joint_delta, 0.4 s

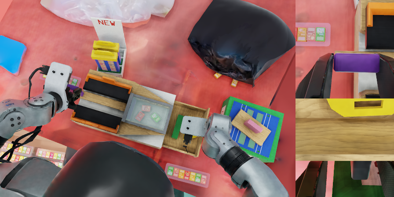R joints -71 -39 82 5 -4 49 61, 264 -137 45, 1 -12 -99, 98 18 -1, 39. L joints 26 60 29 -37 -96 48 39, 190 274 130, 56 10 -82, 19 -98 1, 34. Camera 115 -1 788, 22 11 -97, 46 -89 0

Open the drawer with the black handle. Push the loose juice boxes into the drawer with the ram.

R495501499501500501500501 L500500500500500500500492
